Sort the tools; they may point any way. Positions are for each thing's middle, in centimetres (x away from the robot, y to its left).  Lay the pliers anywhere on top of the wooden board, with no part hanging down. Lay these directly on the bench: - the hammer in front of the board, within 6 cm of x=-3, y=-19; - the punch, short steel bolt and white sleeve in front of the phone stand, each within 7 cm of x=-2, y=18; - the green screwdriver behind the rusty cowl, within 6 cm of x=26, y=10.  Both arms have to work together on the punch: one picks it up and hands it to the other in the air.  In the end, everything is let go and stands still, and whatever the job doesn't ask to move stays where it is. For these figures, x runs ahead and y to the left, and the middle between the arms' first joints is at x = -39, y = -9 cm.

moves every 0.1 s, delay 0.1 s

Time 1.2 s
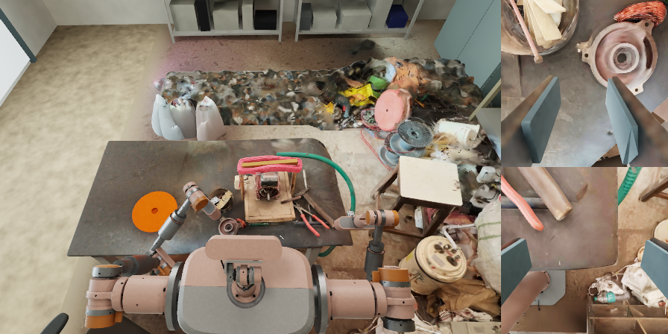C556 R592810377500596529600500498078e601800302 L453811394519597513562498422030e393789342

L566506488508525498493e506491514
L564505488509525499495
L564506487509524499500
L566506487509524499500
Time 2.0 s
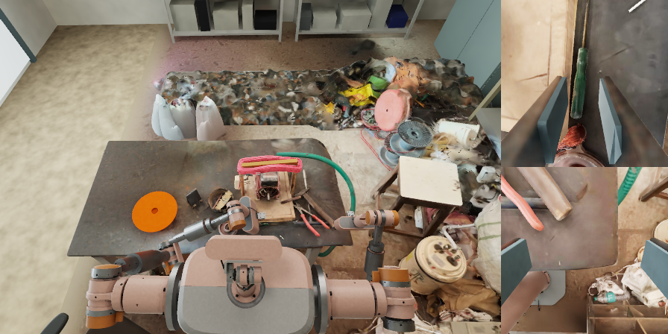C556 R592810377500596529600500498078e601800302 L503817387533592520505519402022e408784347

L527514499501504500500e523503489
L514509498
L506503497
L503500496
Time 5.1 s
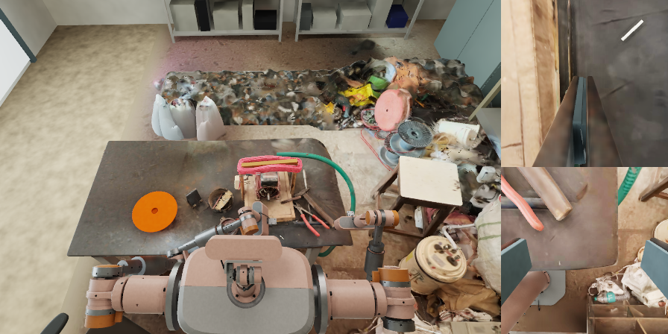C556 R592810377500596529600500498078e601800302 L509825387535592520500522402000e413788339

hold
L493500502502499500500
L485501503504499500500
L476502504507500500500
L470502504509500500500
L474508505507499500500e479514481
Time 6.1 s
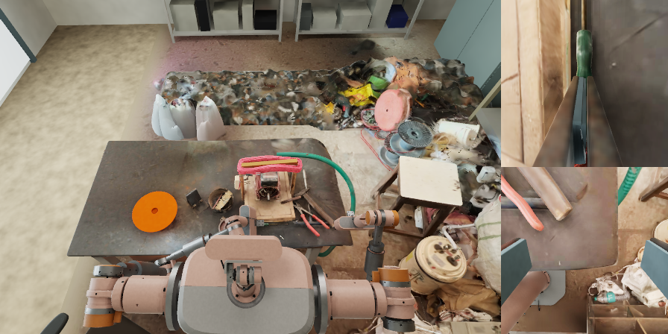C556 R592810377500596529600500498078e601800302 L496830391534588533501534406000e403794332

L502507502e508504490
L501504502e508504491
hold
hold
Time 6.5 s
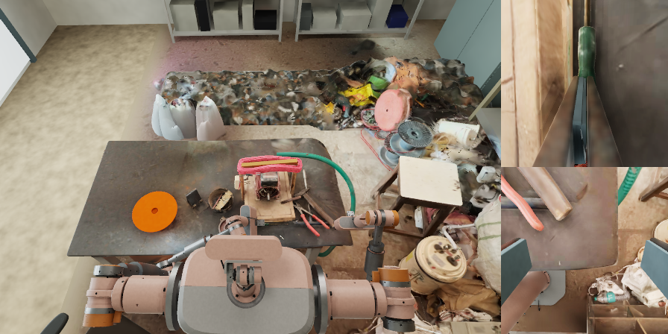C556 R592810377500596529600500498078e601800302 L497831392534588533502535406000e404795330

hold
L501501495
L501502491500501501500
L500502489
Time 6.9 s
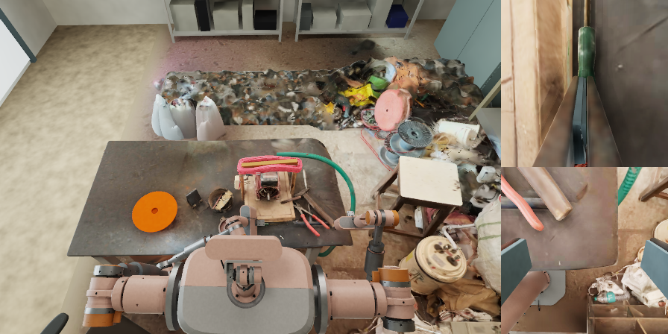C556 R592810377500596529600500498078e601800302 L497832390534588533501535406000e404796328

L500502489
L500503490e504506485
L501502491e506506484
L499493491499500499514
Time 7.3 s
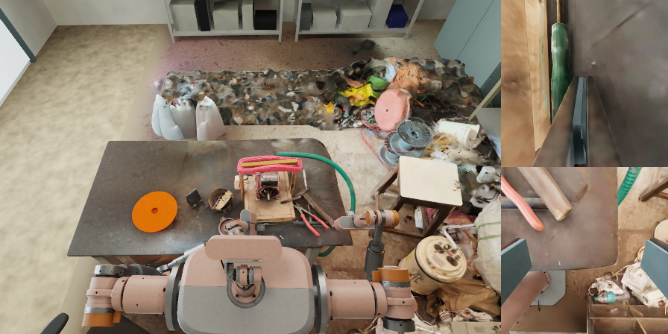C556 R592810377500596529600500498078e601800302 L497834386533588532500534406000e405797326

L497483493499500499506
L509484499494500500504
L522489505488500500505
L529491510487500499508
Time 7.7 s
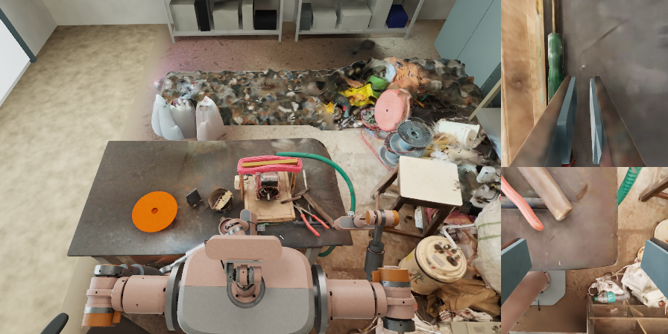C556 R592810377500596529600500498078e601800302 L500829384533591524500525403012e410795328

L529493510487500499506
L523495508490500499500e511476537
L516495507494500500500e502479534
L506498505
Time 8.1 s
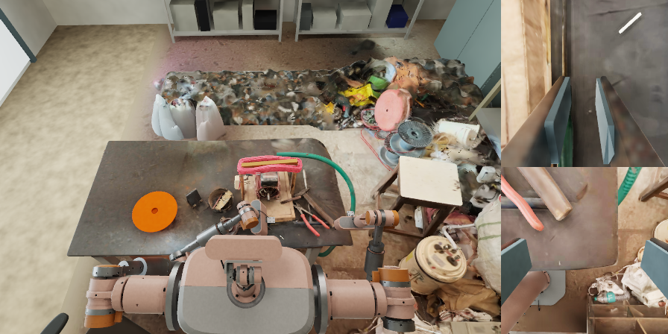C556 R592810377500596529600500498078e601800302 L509826387534593510501511401017e418787338

L502499503
hold
hold
hold
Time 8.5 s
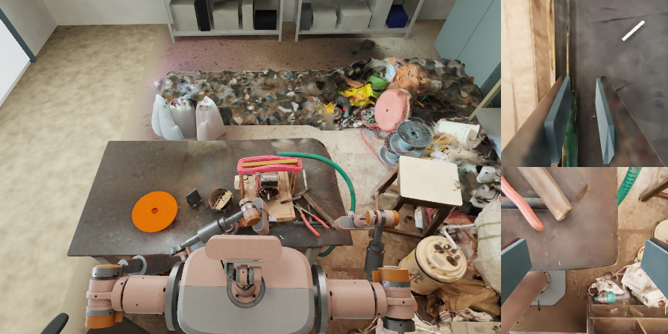C556 R592810377500596529600500498078e601800302 L510826388534594510501510401017e418785342

hold
L502500502502500500500
L504502504503500500500
L507504505505500500495
L508506506507500500495e497500502
L508507505506501500500e497499502
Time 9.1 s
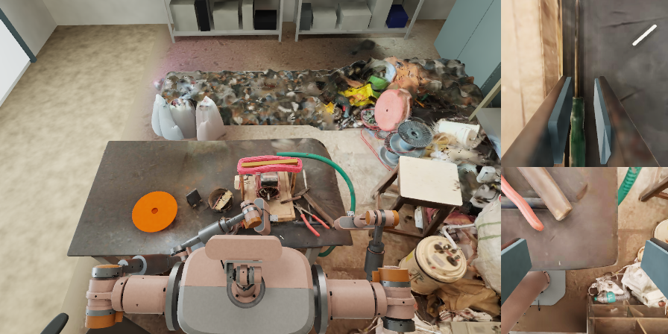C556 R592810377500596529600500498078e601800302 L513827389535592516501517401014e418785342

L507509504504501500500
L504505503
hold
hold
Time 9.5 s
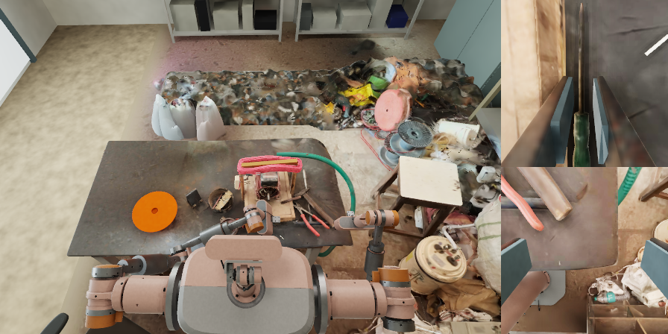C556 R592810377500596529600500498078e601800302 L514830391535592519500521402013e418785342

hold
L502505501
L504510502
L504511503
L503509503
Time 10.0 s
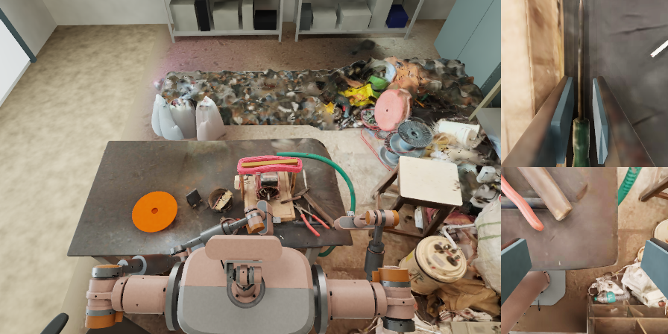C556 R592810377500596529600500498078e601800302 L515833391535592519500521402013e418785342

L503508502
L503507502
L501504501
hold
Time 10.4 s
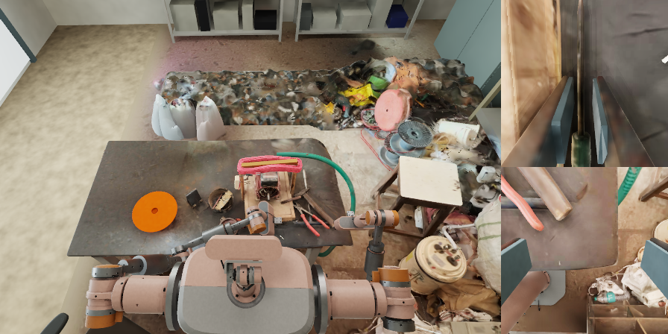C556 R592810377500596529600500498078e601800302 L517835392535592520500521402013e419785341

hold
hold
L500500500499500501488
L500500500499500501488
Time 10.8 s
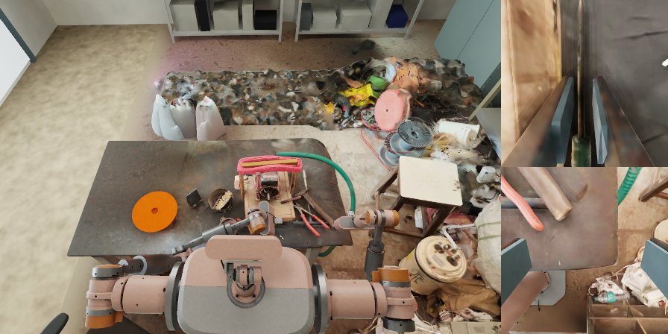C556 R592810377500596529600500498078e601800302 L517835391535592519500520402005e419785342

hold
hold
hold
L497491498
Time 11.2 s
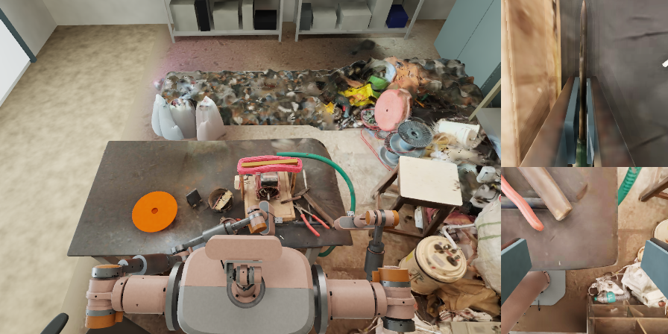C556 R592810377500596529600500498078e601800302 L517835392535592519500520402004e419784342

L493483495
L491477493
L490476492
L494485495
